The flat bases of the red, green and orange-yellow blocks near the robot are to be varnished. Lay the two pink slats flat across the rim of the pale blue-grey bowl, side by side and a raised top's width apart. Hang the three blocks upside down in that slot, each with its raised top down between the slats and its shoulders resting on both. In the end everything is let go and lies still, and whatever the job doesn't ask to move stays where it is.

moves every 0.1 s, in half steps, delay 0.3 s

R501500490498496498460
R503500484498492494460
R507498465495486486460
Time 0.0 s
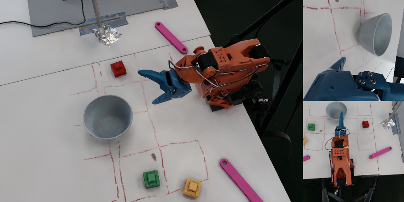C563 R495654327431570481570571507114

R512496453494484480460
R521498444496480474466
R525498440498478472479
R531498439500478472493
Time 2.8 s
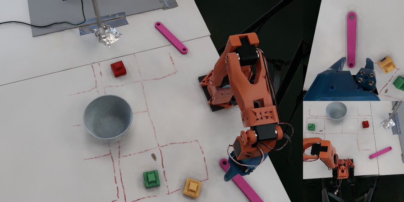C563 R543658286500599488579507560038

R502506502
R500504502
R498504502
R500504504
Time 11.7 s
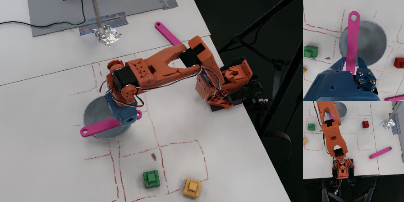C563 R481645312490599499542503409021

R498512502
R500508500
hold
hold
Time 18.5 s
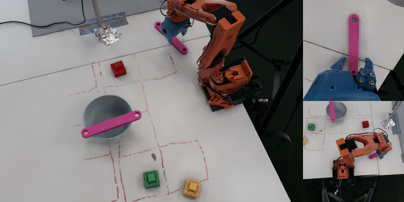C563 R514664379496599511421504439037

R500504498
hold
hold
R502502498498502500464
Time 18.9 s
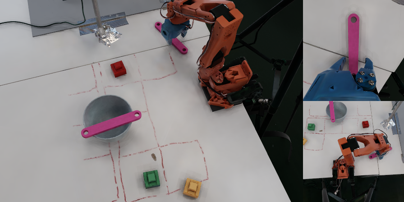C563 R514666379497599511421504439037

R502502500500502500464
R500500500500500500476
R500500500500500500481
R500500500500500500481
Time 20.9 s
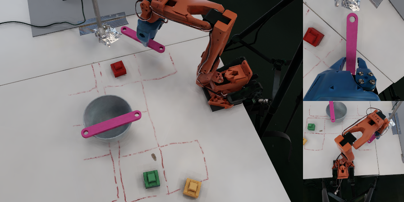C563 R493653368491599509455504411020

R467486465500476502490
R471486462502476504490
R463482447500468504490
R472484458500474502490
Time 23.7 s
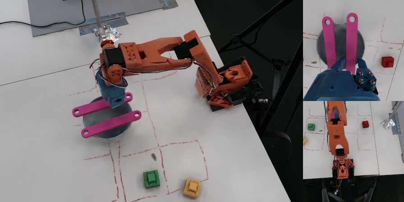C563 R475645323486599500536505407020

R502498496
hold
hold
hold
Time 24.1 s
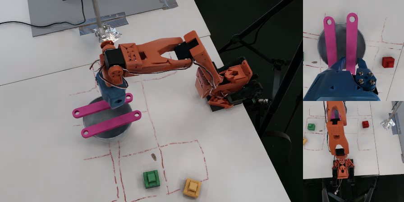C563 R475645322486599500537505407020

hold
R500504500500498500507
R502510500500496500500
R502514500
R502512500500496500500
R502510500
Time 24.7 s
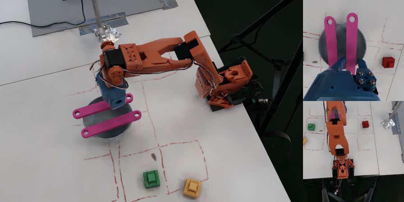C563 R476646322488599500538505407021

R500510500
R500506500
hold
hold
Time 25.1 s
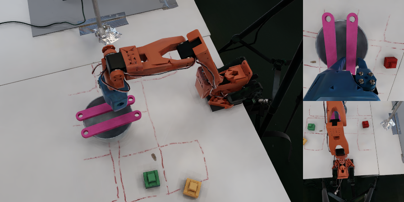C563 R476648322488599500538505408021

hold
R500502500500498500530
R500500500500498500530
R500500500500500500521
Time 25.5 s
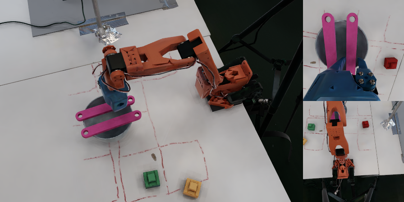C563 R476648322488599500538505408021

R500500500500500500505
hold
hold
hold
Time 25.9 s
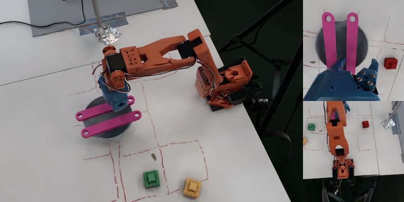C563 R476648322488599500538505408050

R502492496
R501484494500498502500
R504466498499498506500
R510454503497500508500
R512464503497500508500
R514480501
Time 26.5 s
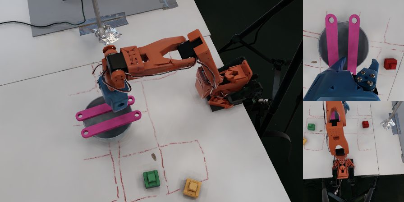C563 R477645321487599499540505408050

R517496483500492500500
R515506465500486498500
R520512450501480494500
R525514442501476494500
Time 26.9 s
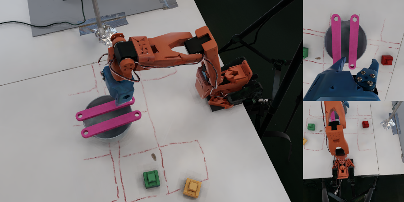C563 R479640320482598497542505410050

R520512452502480496500
R524512456502482496500
R532514447501478494500
R534516445502478496500
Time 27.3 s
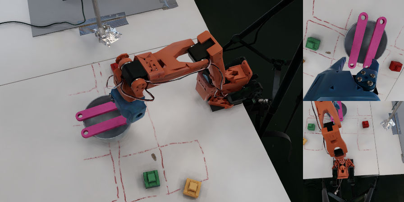C563 R484642310486599496559505419050

R538516451504480496500
R544514450504476496500
R542514452504478496500
R545512456504478496500
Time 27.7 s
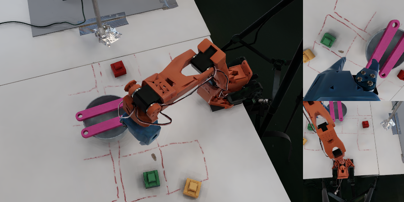C563 R492645299490599495572504431050

R551514458504476496500
R551514460504478498500
R553514465504478498500
R554516469504480498500
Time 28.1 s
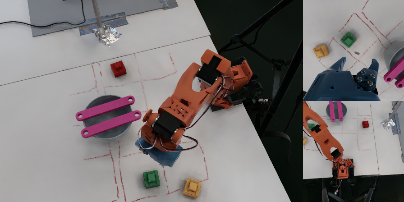C563 R502648289494600497585503447050

R546514476506484498500
R529510486504490498500
R523510488502492500500
R523512490504494498500
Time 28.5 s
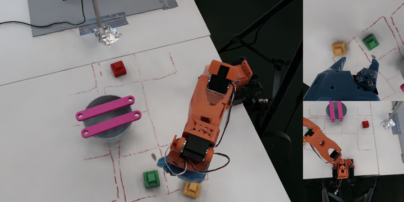C563 R513651282496600498592503462050

R521512492504496498500
R516508495502496500500
R514508495
R512508495502498500500
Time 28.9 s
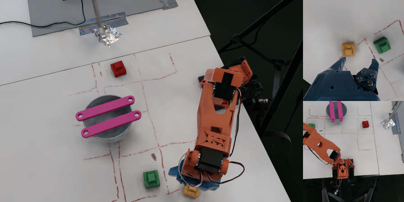C563 R517653280497600501595503468050

R510510497
R508514499502500500500
R506514500502500500500
R504508502
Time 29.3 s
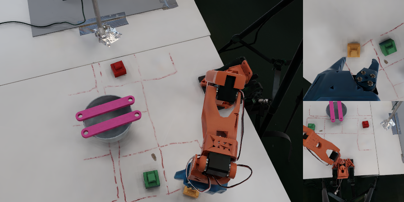C563 R520654279497600501596503472050

hold
hold
hold
hold
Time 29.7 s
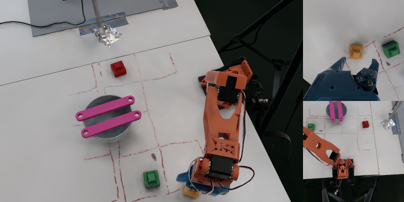C563 R521655279497600501596503473050

hold
hold
hold
R498508500
R498516500
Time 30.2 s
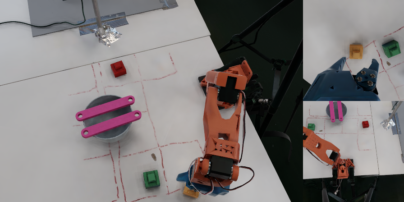C563 R521656279498600501596503472050

R498522500
R498522500
R498520502
R498516502
R498512502
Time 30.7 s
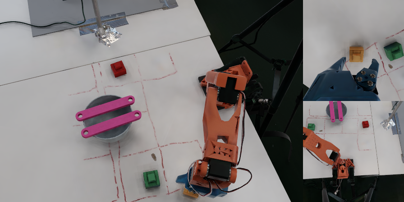C563 R521660278498600501596503472050

R496512502502504500500
R492512503
R492512503
R494506502
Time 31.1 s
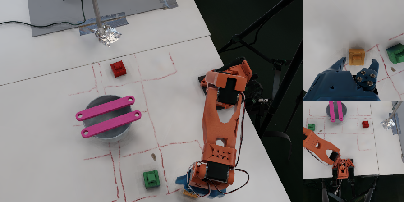C563 R521663279498600502596503471050

R496502500
R496500500
R496500500
R496498498
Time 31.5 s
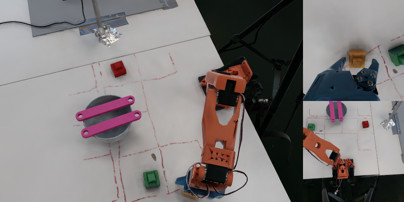C563 R521664279498600502596503471050

R496498500
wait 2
R498500500500502500460
R498500500500502500460
R500500500500500500463
R500500500500500500471
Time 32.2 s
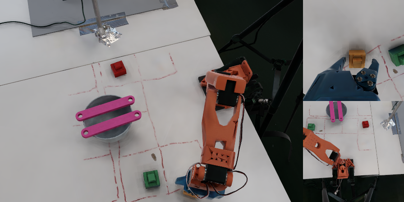C563 R521665279498600503596503471038

R500500500500500500471
R500500500500500500471
hold
hold
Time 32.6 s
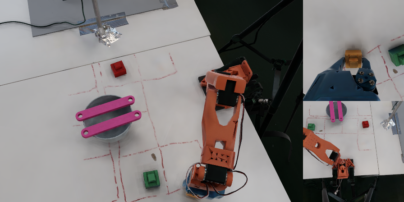C563 R521664279498600503596503471030

R500492500496500500490
R500482500492500503490
R498476500480500504490
R496472498470502506490
R494482504467502509490
R491490507463502509490
R491492511463502509490
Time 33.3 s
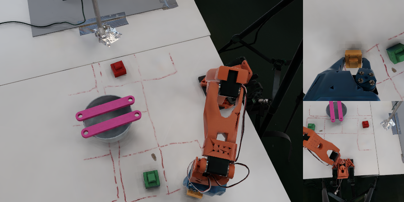C563 R521661279495599491596502471030

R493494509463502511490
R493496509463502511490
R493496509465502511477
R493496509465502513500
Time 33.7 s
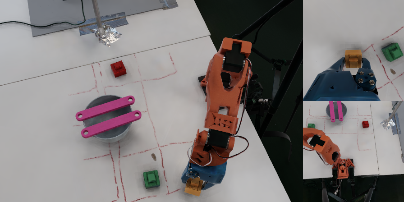C563 R519659280488592463595499468024

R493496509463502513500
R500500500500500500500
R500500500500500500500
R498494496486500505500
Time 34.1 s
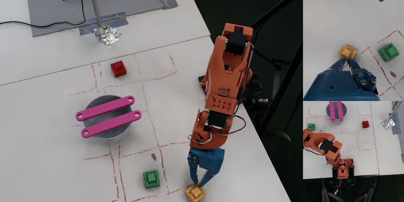C563 R518658281481577439594497467000

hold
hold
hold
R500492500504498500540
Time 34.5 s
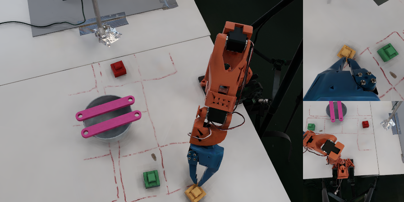C563 R518658281481577439594497467000

R500486500510498499540
R504480496518490502540
R507476493524480504521
R507482493527474506509
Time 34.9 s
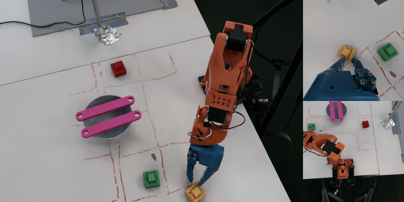C563 R518658281481579442594498467029

R505492494527472508500
R505498494525470508500
R508502495525470506500
R507502493525468506500
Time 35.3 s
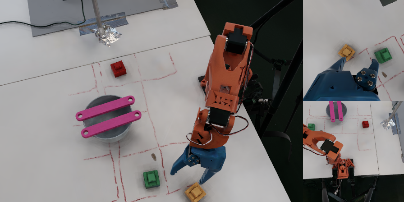C563 R518654281485588455598507482050

R507502493525466506500
R509502493522466504500
R509502493522466502500
R509502493524466502500
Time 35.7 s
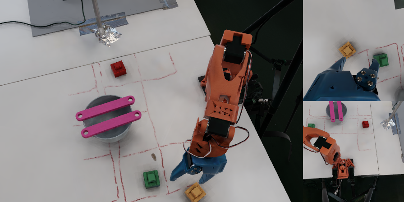C563 R518654280489594469599514506050

R509502493522466500500
R509502493522466500500
R511502491522464498500
R513502489520466498500
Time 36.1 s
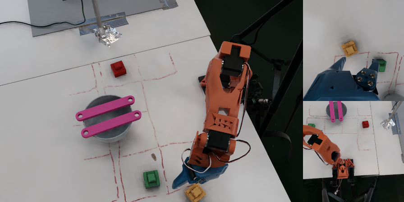C563 R519655279493598483594512531050

R513504489518468497500
R509504491510480499500
R509502493504488500500
R510500495506488500500
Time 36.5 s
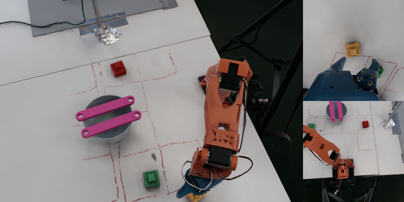C563 R520655278497600497584504554050

R508502497504492500500
R506502498
R506500498
R506500498
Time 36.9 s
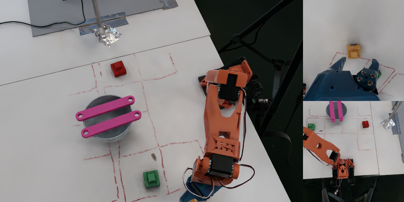C563 R521656277497600500581502558050

R506500500
hold
hold
hold
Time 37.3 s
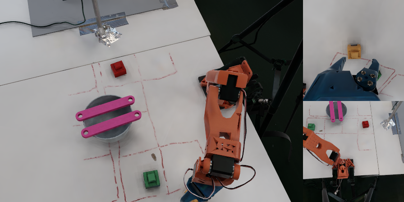C563 R521656277497600500581502559050

hold
R500508500
R500516500
R500522500
R500522502
R500522504
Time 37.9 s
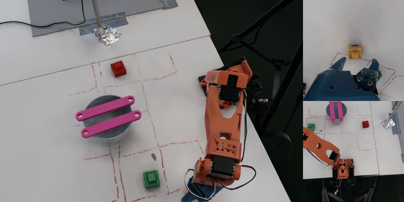C563 R522657277497600501580502559050

R500518502
R500516502
R500512502
R500512502
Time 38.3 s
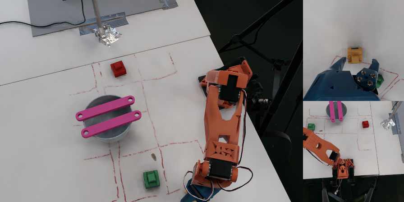C563 R522661277497600500580502559050

R500514502
R500514502
R500510502
R500506502
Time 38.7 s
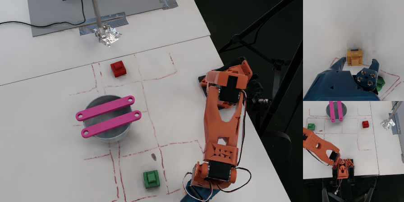C563 R522663277497600500580502559050

hold
hold
hold
R500502502502498500460
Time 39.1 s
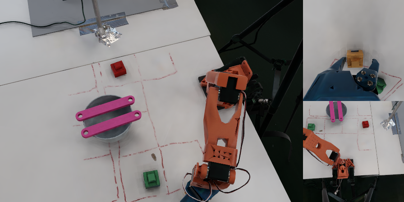C563 R522664277497600500580502559050

R500502502502498500460
R500500500500500500462
R500500502500500500471
R500500500500500500471
R500500500500500500471
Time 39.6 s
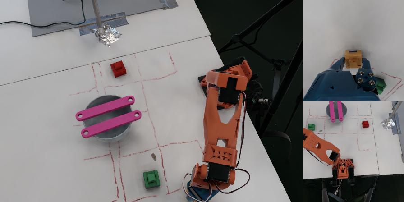C563 R522664277497600501580502560030

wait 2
R500494500498502500490
R500486502494502500490
R494482504486510503490
R488476499474518504490
R488480501470524504490
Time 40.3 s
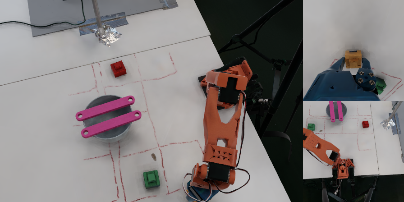C563 R522664278497600501580501560030

R492486503468526503490
R492490503470524502490
R492492503470526500490
R490494505468528499490
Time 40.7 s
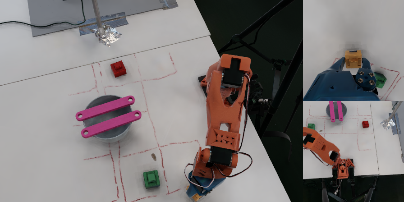C563 R522660278494598482585515550030

R490494505468526499490
R488494505470526497490
R488494503468526497490
R488494503467526495490
